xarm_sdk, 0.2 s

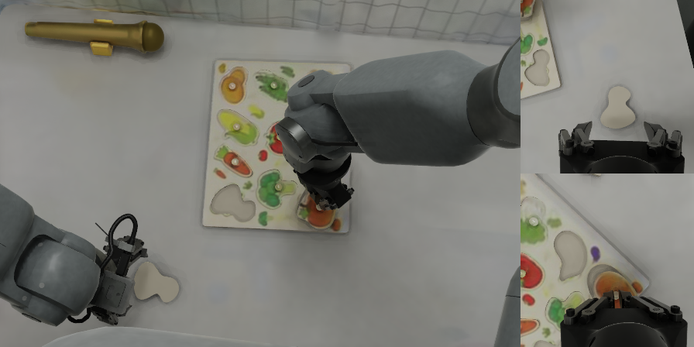R 403 -100 32, -7 -6 -100, -66 -74 9, 10. L 247 166 58, 17 -16 -97, -96 19 -19, 77. Camera 105 -37 1086, 31 4 -95, 12 -99 0
right.set_servo_cartesian([403.3, -99.7, 31.6, 174.7, 0.6, -42.0])
right.set_gripper_position(94)
left.set_servo_cartesian([246.5, 166.0, 57.6, -168.7, -7.0, -102.5])
left.set_gripper_position(735)

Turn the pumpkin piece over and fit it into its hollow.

right.set_servo_cartesian([411.5, -100.5, 36.2, 173.7, 1.7, -41.9])
right.set_gripper_position(0)
left.set_servo_cartesian([245.8, 165.2, 57.3, -168.7, -7.2, -102.2])
left.set_gripper_position(723)
